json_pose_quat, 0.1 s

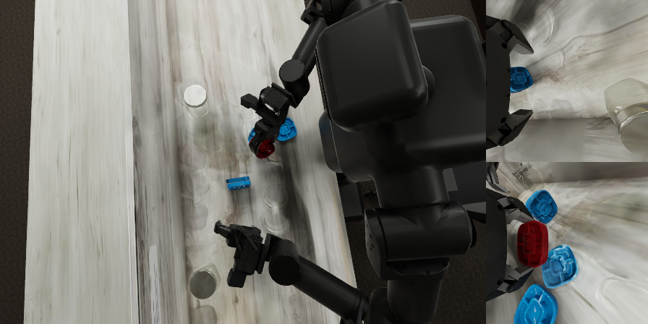R 181 -64 70, 17 49 -86, -78 -47 -42, 89. L 315 202 113, 19 -33 -92, 92 -27 29, 107. Camera 286 166 1024, -3 -19 -98, -99 12 0
{"right": {"position": [0.181, -0.064, 0.070], "rotation": [0.266, -0.856, 0.442, 0.040], "gripper": 0.089}, "left": {"position": [0.315, 0.202, 0.113], "rotation": [0.194, 0.797, 0.572, -0.021], "gripper": 0.107}}

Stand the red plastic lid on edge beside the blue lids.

{"right": {"position": [0.192, -0.063, 0.073], "rotation": [0.288, -0.883, 0.370, 0.014], "gripper": 0.078}, "left": {"position": [0.324, 0.230, 0.119], "rotation": [0.179, 0.822, 0.540, 0.027]}}
